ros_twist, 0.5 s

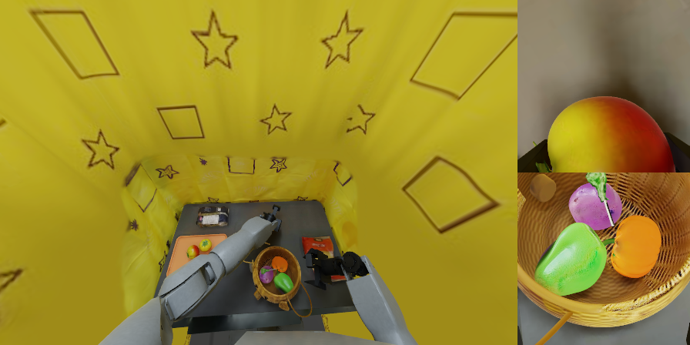R 313 -149 215, 9 61 -79, 99 -14 0, 89. L 588 -29 71, 37 -18 -91, -42 -91 1, 59. Base. Camera 158 61 985, 69 0 -73, 0 -100 0

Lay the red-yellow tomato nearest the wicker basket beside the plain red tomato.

right_twist: {linear: {x: 0.000, y: 0.000, z: 0.000}, angular: {x: 0.00, y: 0.00, z: 0.00}}
right_gripper: {position: 0.090}
left_twist: {linear: {x: 0.057, y: -0.033, z: -0.053}, angular: {x: 0.01, y: -0.02, z: -0.03}}
left_gripper: {position: 0.076}
cmd_vel: {linear: {x: 0.000, y: 0.000}, angular: {z: 0.000}}
